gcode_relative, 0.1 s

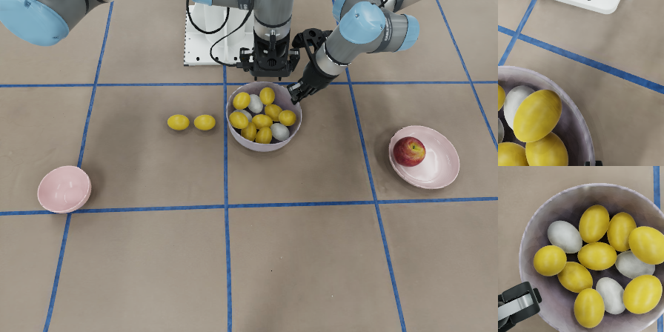R 298 107 150, -11 6 -99, -8 -100 -5, 59. L 313 194 69, -11 -26 -96, -40 89 -19, 6. Camera 851 -3 802, -42 6 -91, 5 100 5

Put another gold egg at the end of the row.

T1 G91 G1 X-0.4 Y0.2 Z-2.8 A0.0 B0.0 C0.0 S59.3
T2 G91 G1 X0.0 Y0.0 Z0.0 A0.0 B0.0 C0.0 S0.0
